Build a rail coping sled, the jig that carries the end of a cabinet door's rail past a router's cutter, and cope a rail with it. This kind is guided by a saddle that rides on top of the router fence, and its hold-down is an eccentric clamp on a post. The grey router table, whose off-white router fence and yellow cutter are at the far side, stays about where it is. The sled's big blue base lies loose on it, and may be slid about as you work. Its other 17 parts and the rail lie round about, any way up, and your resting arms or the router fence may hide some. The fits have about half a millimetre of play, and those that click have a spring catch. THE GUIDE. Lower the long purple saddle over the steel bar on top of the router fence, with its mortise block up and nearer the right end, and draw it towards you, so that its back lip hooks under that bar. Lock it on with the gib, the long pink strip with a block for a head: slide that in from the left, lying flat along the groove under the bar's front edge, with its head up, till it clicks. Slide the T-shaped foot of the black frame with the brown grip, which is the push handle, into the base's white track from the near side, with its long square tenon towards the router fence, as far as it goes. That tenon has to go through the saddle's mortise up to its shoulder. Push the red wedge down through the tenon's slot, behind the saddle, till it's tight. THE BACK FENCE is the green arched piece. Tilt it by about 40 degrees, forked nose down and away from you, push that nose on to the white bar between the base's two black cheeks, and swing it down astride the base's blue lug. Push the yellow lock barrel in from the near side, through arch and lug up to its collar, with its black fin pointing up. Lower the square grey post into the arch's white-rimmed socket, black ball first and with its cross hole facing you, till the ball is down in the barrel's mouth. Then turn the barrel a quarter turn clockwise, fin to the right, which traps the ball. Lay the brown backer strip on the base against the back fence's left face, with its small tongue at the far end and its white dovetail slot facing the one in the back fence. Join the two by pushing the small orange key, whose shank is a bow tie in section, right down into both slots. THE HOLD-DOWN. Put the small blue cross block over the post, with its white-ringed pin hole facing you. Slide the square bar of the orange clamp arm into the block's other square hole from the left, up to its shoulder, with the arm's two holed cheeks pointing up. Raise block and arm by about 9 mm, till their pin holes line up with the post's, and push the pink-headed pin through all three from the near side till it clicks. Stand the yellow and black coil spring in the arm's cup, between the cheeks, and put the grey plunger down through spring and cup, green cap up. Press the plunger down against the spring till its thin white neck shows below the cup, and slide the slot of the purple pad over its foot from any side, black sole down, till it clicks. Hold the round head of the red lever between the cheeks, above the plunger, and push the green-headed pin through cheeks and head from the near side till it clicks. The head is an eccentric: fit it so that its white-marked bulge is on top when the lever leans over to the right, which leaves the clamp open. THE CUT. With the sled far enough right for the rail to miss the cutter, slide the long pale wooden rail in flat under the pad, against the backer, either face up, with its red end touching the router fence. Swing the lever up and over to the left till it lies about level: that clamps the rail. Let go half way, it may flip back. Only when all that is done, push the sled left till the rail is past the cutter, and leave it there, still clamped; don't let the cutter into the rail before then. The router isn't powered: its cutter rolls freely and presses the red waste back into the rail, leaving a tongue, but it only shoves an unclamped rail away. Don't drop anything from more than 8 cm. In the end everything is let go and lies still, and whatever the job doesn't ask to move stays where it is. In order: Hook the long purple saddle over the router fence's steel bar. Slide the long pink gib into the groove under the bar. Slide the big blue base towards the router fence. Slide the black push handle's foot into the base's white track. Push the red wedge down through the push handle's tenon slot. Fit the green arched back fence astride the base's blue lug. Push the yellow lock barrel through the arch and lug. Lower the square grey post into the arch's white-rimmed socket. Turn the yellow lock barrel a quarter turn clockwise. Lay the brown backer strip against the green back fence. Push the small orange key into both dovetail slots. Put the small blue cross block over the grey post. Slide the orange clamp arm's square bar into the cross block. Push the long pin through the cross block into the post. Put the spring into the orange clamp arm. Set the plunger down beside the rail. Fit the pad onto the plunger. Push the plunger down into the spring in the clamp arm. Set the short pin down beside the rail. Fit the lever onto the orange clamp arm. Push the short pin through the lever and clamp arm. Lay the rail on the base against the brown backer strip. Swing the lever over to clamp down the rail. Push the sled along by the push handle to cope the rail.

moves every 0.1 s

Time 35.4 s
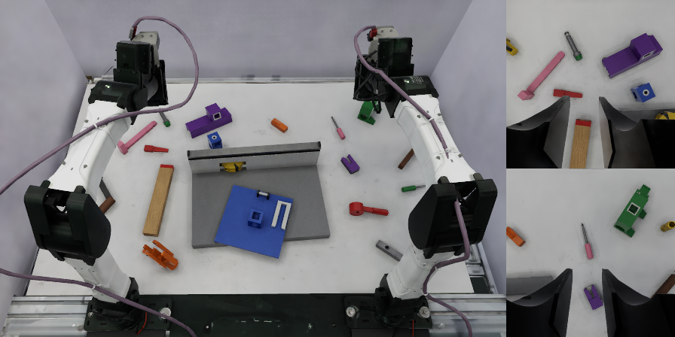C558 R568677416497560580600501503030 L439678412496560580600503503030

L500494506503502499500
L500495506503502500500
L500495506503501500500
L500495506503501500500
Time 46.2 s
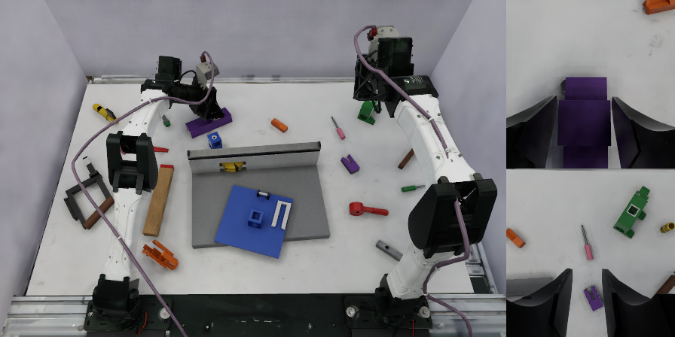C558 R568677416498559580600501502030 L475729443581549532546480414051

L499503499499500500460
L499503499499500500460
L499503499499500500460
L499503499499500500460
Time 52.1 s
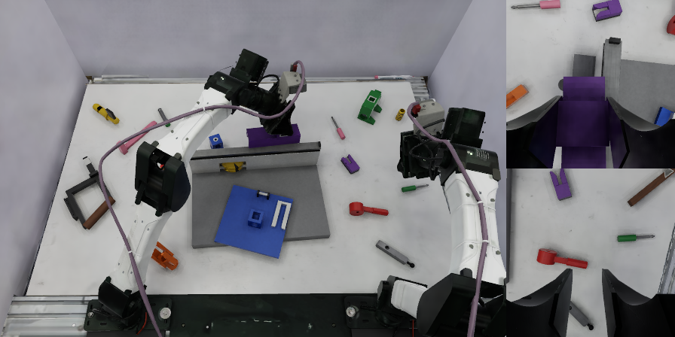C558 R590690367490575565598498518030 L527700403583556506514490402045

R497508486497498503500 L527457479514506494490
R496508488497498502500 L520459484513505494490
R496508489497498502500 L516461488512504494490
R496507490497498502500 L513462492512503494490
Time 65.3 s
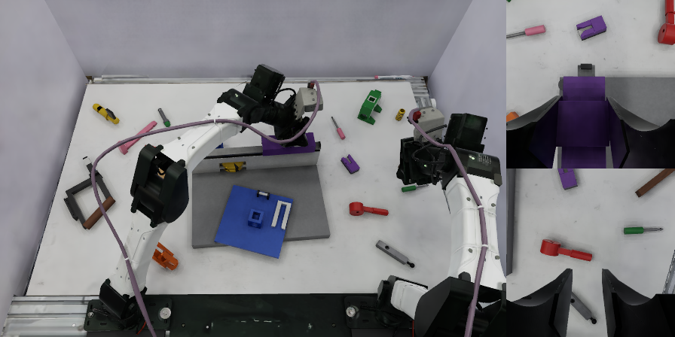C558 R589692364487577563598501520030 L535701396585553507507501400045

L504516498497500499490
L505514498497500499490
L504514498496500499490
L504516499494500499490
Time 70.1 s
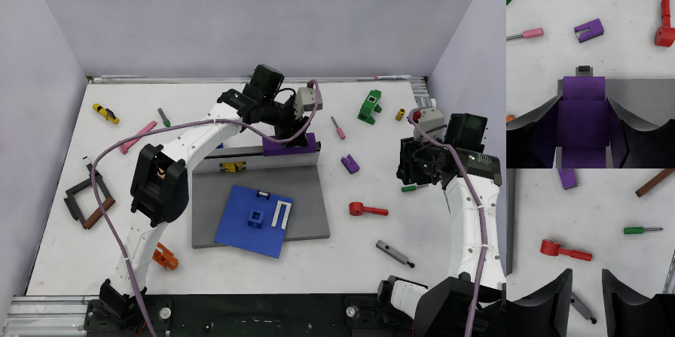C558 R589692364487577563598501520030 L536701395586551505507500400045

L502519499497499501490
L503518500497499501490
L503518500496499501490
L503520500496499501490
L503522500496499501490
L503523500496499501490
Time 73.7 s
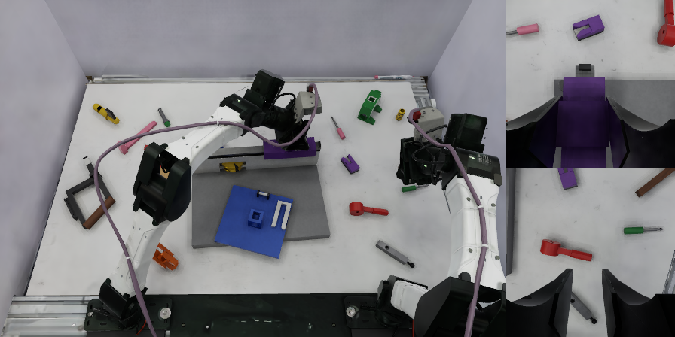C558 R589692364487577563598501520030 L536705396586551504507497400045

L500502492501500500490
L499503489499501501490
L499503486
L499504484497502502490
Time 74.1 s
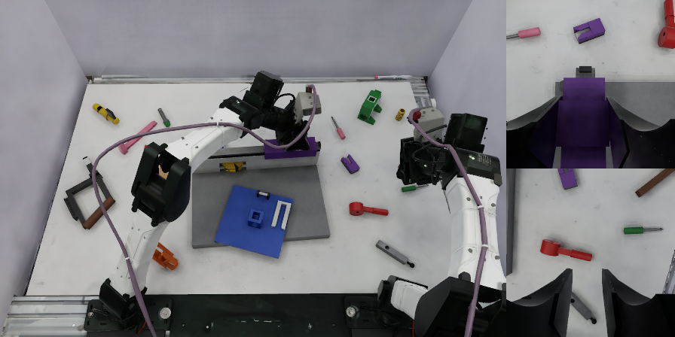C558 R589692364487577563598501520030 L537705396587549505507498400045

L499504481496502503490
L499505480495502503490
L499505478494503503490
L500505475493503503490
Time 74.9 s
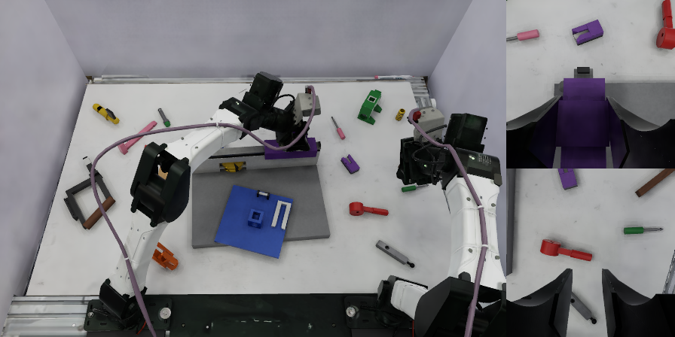C558 R589692364487577563598501520030 L537705395588548504506498400045

L502508463489505504490
L502508461488506505490
L501508463489505505490
L501508464489505505490
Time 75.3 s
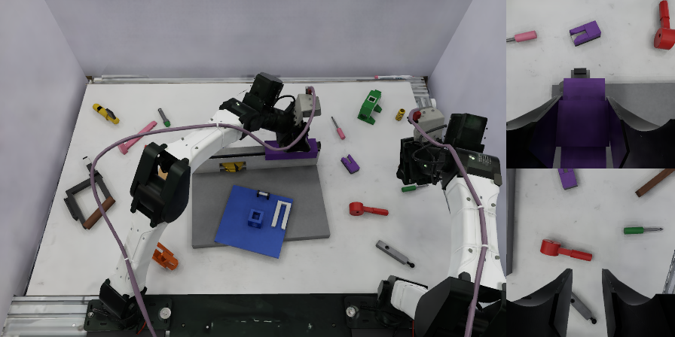C558 R589692364487577563598501520030 L537705395588547504505498400045

L501508464489505505490
L501508464489505505490
L501508464489505505490
L501508464489505505490
L501508464489505505490
L501508464489505505490
L501508464489505505517
L501508464489505505517
L501508464489505505517
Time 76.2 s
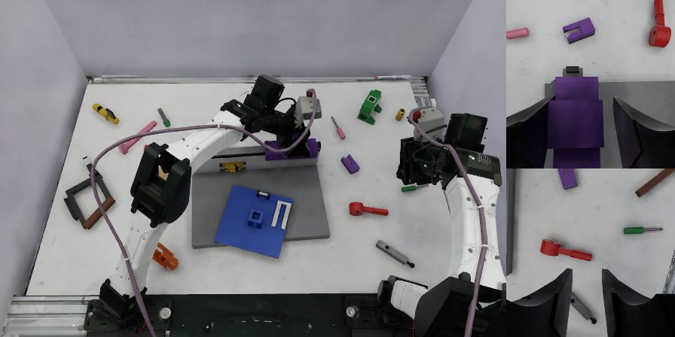C558 R589692364487577563598501520030 L538707393588548501504495400060

L501503470491504504500
L500501473492504503500
L500501473492504503500
L500501473492504503500
L500492477493503503500
L501483481494503503500
L501473486496502502500
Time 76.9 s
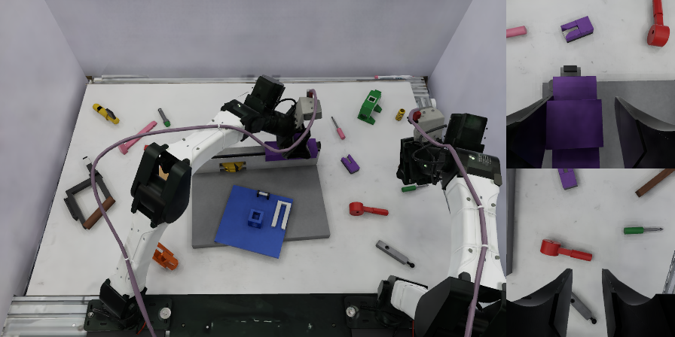C558 R589692364487577563598501520030 L537706392587550501505494400062

L502464490497502501500
L502463492498502499500
L503463494499502498500
L496469495499499499500
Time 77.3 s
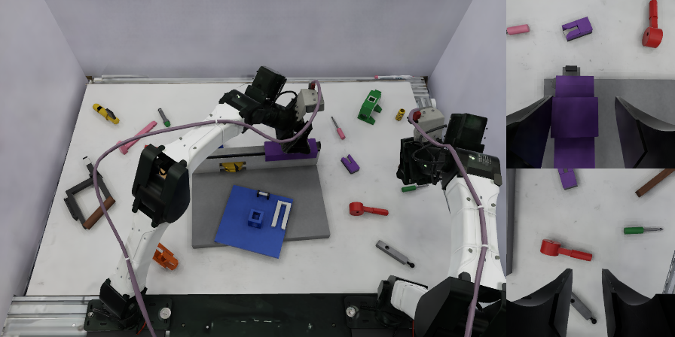C558 R589692364487577563598501520030 L536701392585552502507492401063

L489472496498495500500
L477475498497490502487
L464473500495483504487
L452471502494478506490
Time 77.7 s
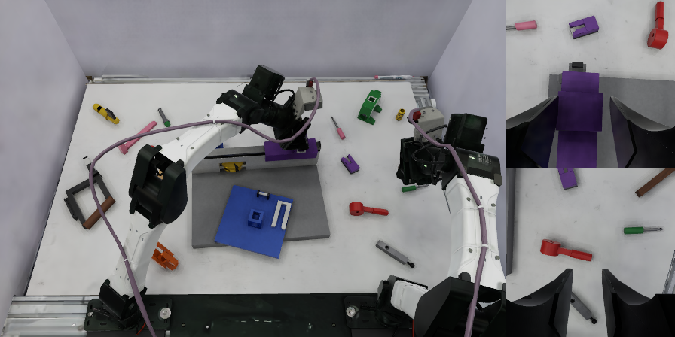C558 R589692364487577563598501520030 L534700393584553507513493401052

L444470498490475507500
L442472499490473508500
L443475510495471508500
L441479523500468508500
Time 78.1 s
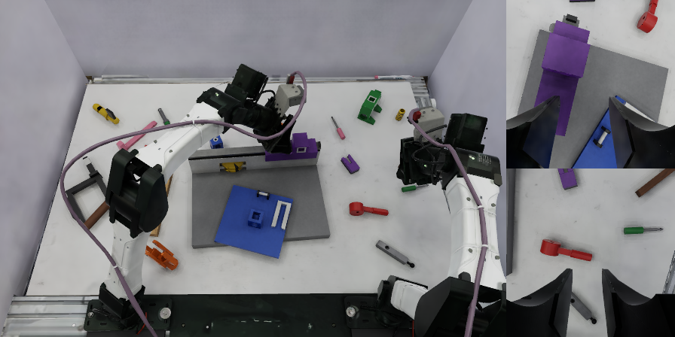C558 R589692364487577563598501520030 L520697387577562513533478408050

L440482528502467508500
L439482528503467508500
L440480529504467508500
L440479528505467508500
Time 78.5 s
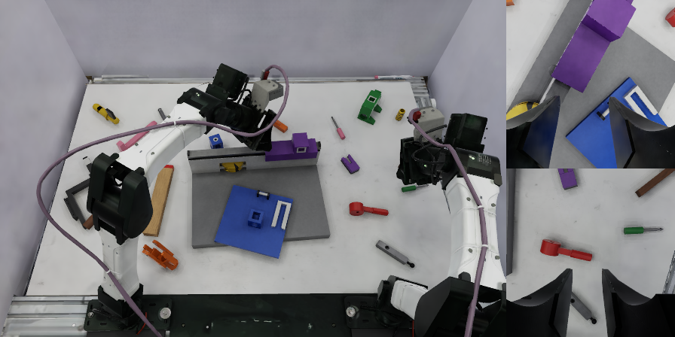C558 R589692364487577563598501520030 L508697389568569525554476419050

L439480527505467508500
L438482526505467508500
L437483526505467508500
L436485526505467508500
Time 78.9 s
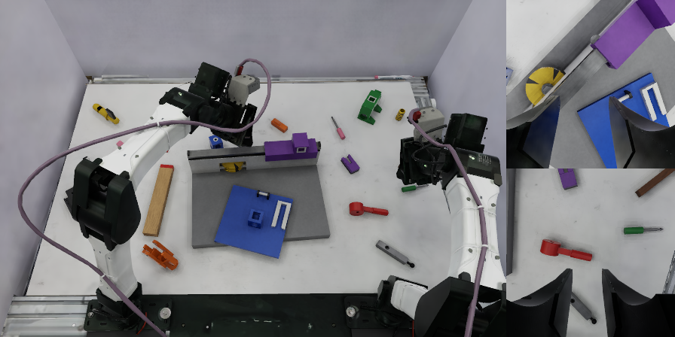C558 R589692364487577563598501520030 L493697392553576538576477439050

L435485525506467508500
L435487524506467508500
L435486523507467508500
L435486523507466509500
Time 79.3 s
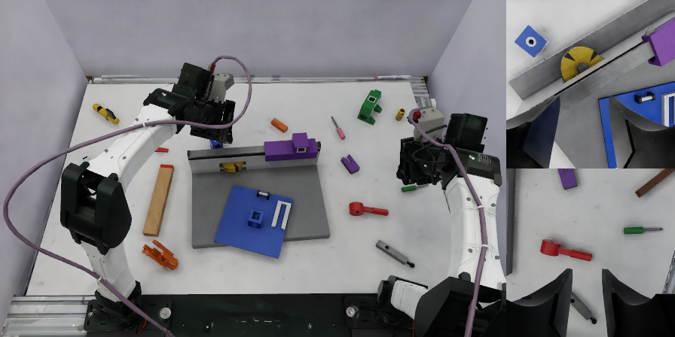C558 R589692364487577563598501520030 L478699395538580547590480461050

L434487522507466509500
L433488522508466509500
L432490521508466509500
L431490520509467509500
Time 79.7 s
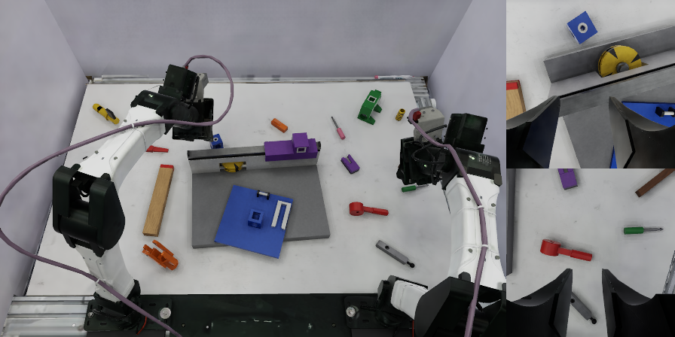C558 R589692364487577563598501520030 L465702396520583551598485487050

L431489521509467509500
L431489521510467510500
L431489522511466510500
L431491521512466511500
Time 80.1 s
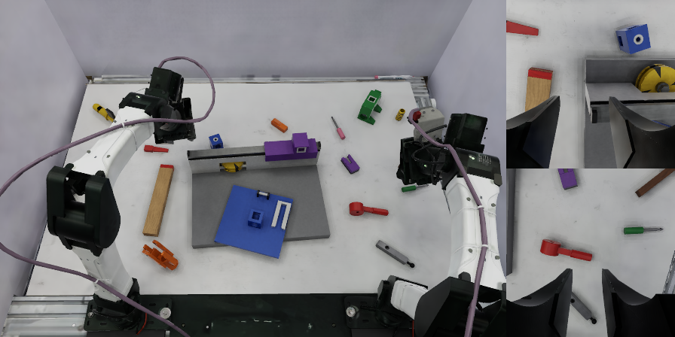C558 R589692364487577563598501520030 L450706398502585552599491513050

L431491521512467511500
L444486521513474510500
L445486522513475510500
L443489521513474511500
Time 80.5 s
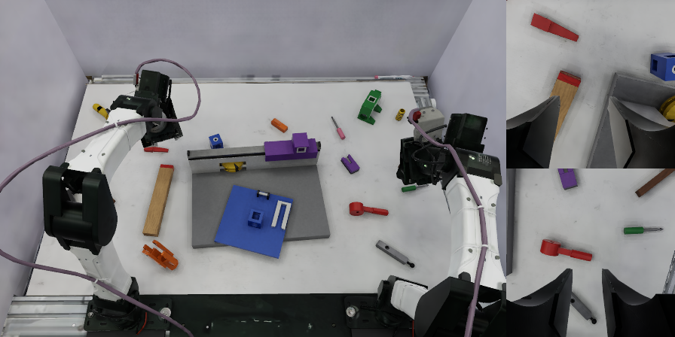C558 R589692364487577563598501520030 L439708399487584552594494533050

L438494520512472512500
L434497520512470513500
L436499520511471513500
L439502519510473513500
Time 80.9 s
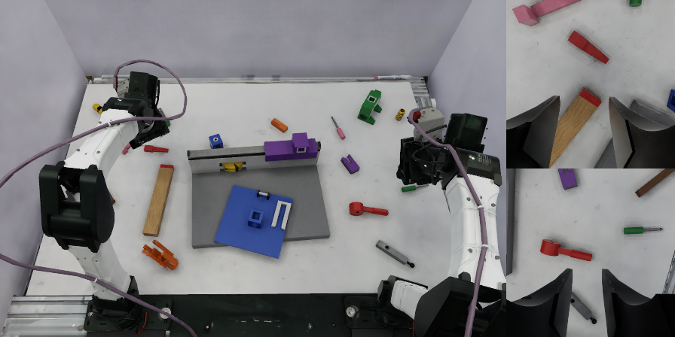C558 R589692364487577563598501520030 L427710401472581551586497552050

L442504517510475513500
L444503516510476513500
L447500515510478513500
L449498515510479512500
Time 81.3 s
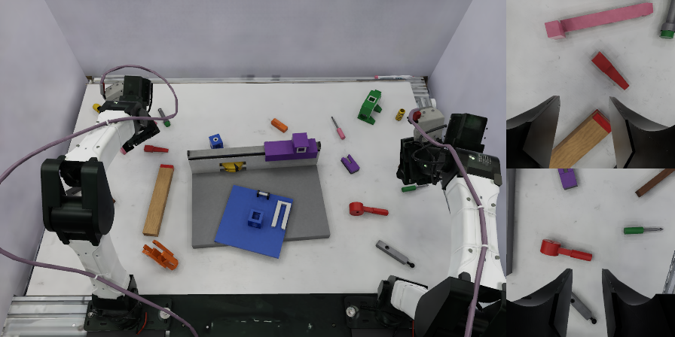C558 R589692364487577563598501520030 L419715403461579547576499565050

L457495513509483512500
L459495512508485511500
L462495511507486511500
L463495510507487511500
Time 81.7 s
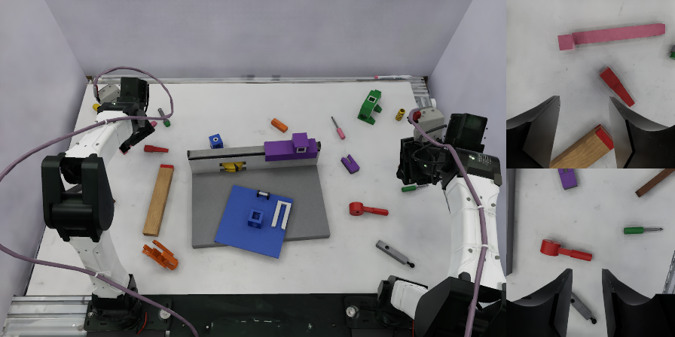C558 R589692364487577563598501520030 L414717404456577545571499570050

L465496510506488511500
L467496510506490511500
L469497511506491510500
L470496510506492510500
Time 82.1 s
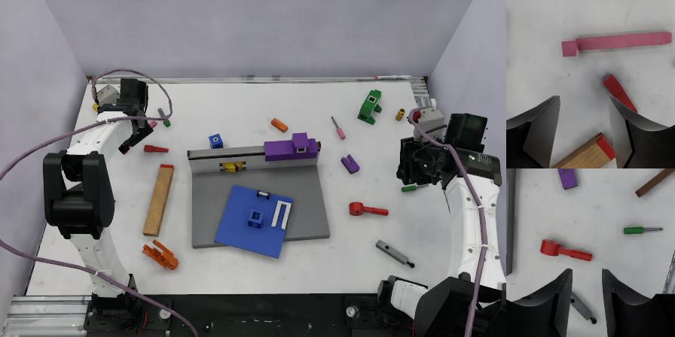C558 R589692364487577563598501520030 L413719405454577544569500572050

L469496509506492510500
L470495509505492510500
L471493509505493510500
L472492509505493510500
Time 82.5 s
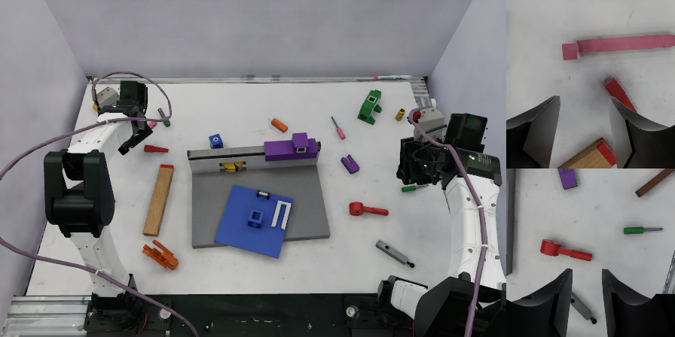C558 R589692364487577563598501520030 L412721405454577544569500573050

L472490508505493510500
L472489508506493510500
L472489507505493510500
L472489507505493510500
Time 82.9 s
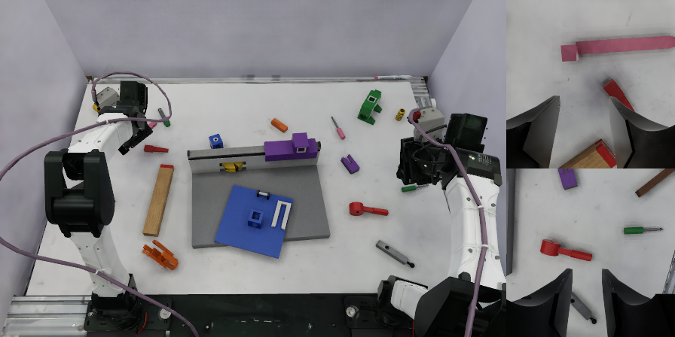C558 R589692364487577563598501520030 L412721406454577545569499573050

L472489507505493510500
L473488507505493510500
L473489507505493510500
L473489507505493510500
L473489507505493510500
L472489507505493510500
L473489506505493510500
L475490505504494509500
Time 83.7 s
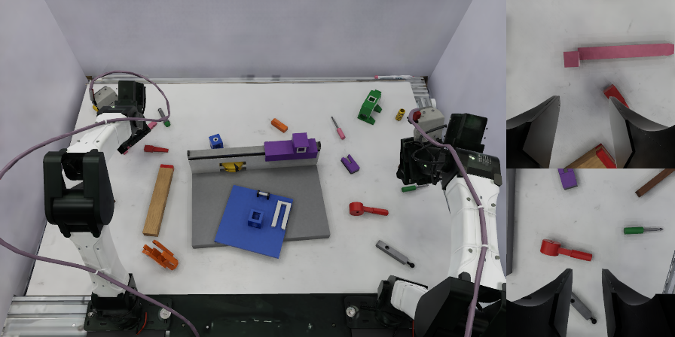C558 R589692364487577563598501520030 L410720406452575545567498574050

L478491504503494509500
L480491503503495508500
L480491503502495508500
L480492503502495508500
L480492503502495508500
L480492503502495508500
L480492503502495508500
L480492503502495508500
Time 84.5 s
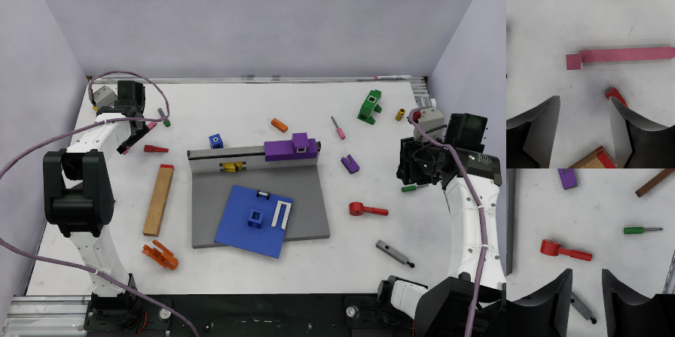C558 R589692364487577563598501520030 L409720406450574545566499575050

L482492504503496507500
L487492504503497506500
L492492504502498504500
L496494503501499503500
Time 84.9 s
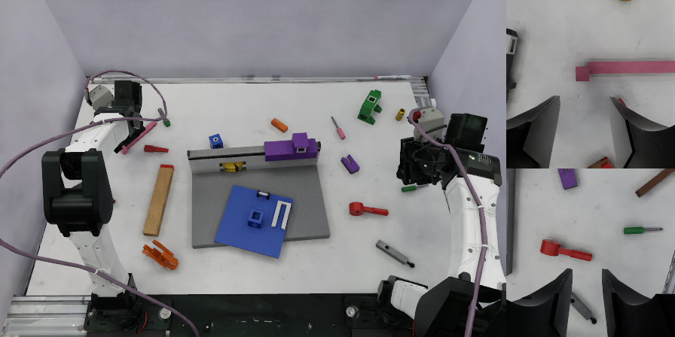C558 R589692364487577563598501520030 L406720407447572544564501576050

L497495502501499503500
L497495502
L497494503
L498494503
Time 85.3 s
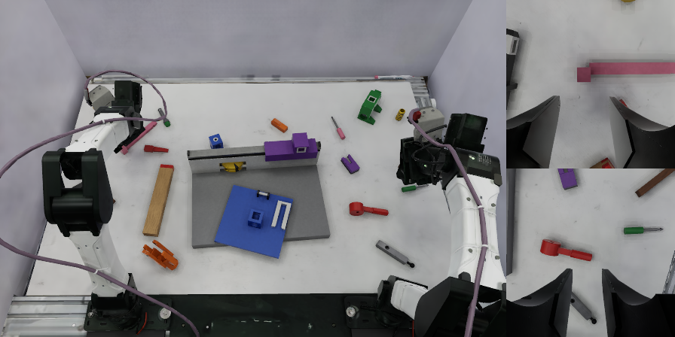C558 R589692364487577563598501520030 L405720407446572544564501577050

L498494503
L498494503
L498494503
L499494503
L499495503
L500495503
L500495503
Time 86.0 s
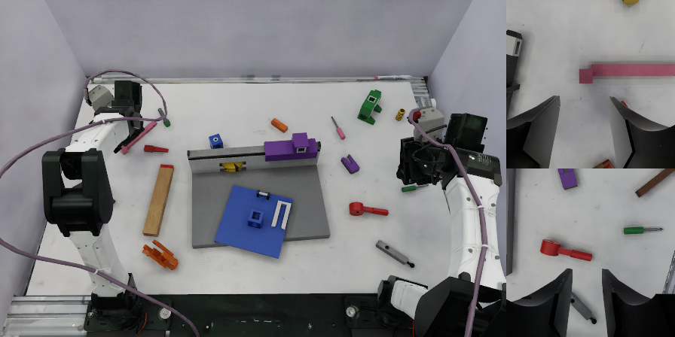C558 R589692364487577563598501520030 L405719406445571544564502577050

L500496503
L501496503
L501496503
L501496503
L501496503
L501496503
L501496503
L501496503
L501497502
L501499501
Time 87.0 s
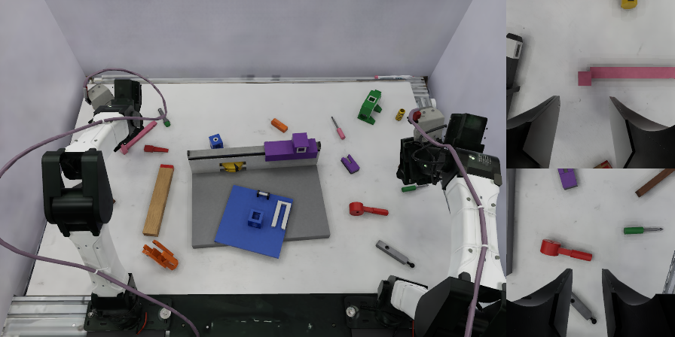C558 R589692364487577563598501520030 L404718407444570544563502577050

hold
hold
L498507502500500500488
L495513504500500500488
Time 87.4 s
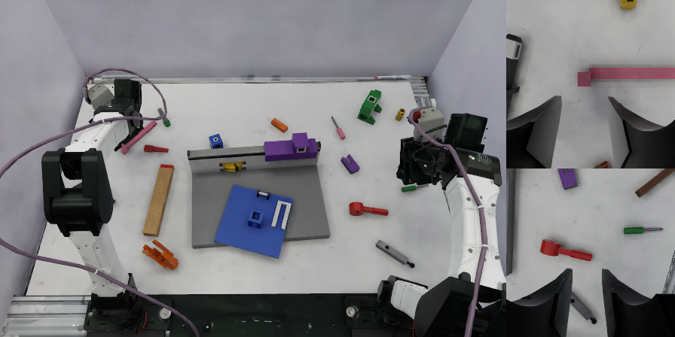C558 R589692364487577563598501520030 L404718408444570545564501577043

L493519505499500499491
L491523504
L491519501
L492516501
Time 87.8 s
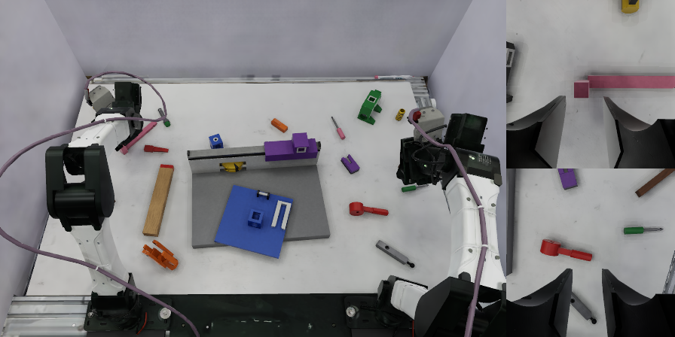C558 R589692364487577563598501520030 L402723410444570544563502577039

L494515500
L496516499
L497516497
L497517496
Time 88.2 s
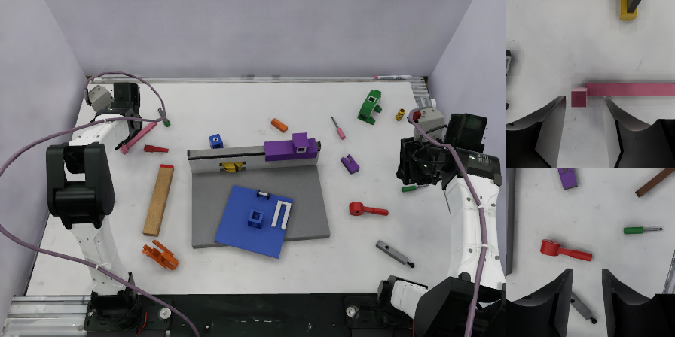C558 R589692364487577563598501520030 L401724412443569545563501578039

L497518495498501498500
L497519495497500498500
L497520494497500498500
L497520494497500498500
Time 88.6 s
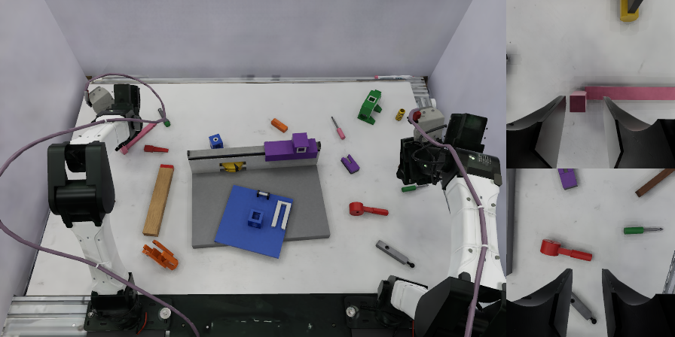C558 R589692364487577563598501520030 L401726412443568545563501578039

L498516494497500498500
L498513493498500498500
L498512492497501498500
L498512492497501498500
